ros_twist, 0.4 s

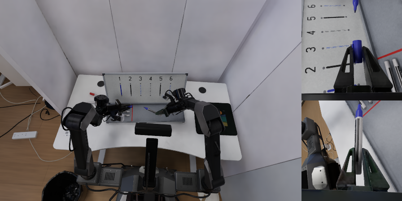R 351 -25 141, -9 83 -56, 75 -31 -59, 12. L 372 159 154, 47 -81 -34, -46 11 -88, 15. Camera -109 5 1059, 51 2 -86, 8 -100 3

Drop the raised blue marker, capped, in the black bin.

right_twist: {linear: {x: -0.016, y: 0.046, z: 0.015}, angular: {x: -0.19, y: -0.36, z: 0.43}}
right_gripper: {position: 0.000}
left_twist: {linear: {x: -0.001, y: -0.035, z: -0.007}, angular: {x: -0.09, y: -0.03, z: -0.09}}
left_gripper: {position: 0.000}
